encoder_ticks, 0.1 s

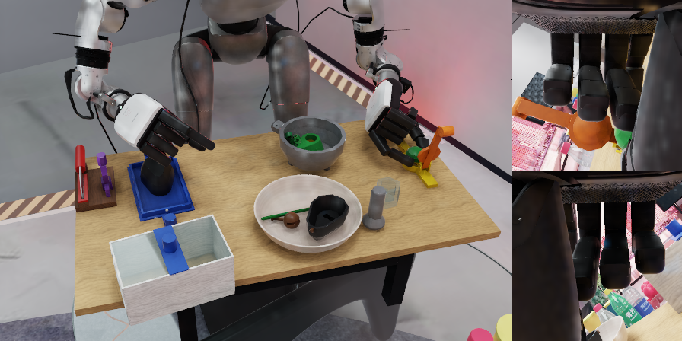R joints 0 -50 -5 23 -51 -63 -71, 144 -141 294, 29 84 -46, 84 0 54, 63, tips 7 74 203, -10 190 197, -14 78 131, -32 79 122, -51 87 115. L joints -17 35 -25 45 87 55 77, 168 287 205, 56 39 -73, -53 84 4, 35, tips -55 -87 193, -71 -173 185, -50 -79 119, -66 -78 108, -83 -83 96. Camera 949 -281 874, -76 22 -62, 28 96 0
2047,1482,1995,2305,1463,1332,1240,63,7,74,203,-10,190,197,-14,78,131,-32,79,122,-51,87,115,1856,2448,1762,2565,3034,2675,2929,35,-55,-87,193,-71,-173,185,-50,-79,119,-66,-78,108,-83,-83,96

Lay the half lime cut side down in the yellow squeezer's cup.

2047,1482,1995,2305,1463,1332,1240,73,7,74,203,-10,190,197,-14,78,131,-32,79,122,-51,87,115,1860,2452,1757,2557,3039,2675,2915,64,-55,-87,193,-71,-177,185,-50,-79,119,-66,-78,108,-83,-83,96
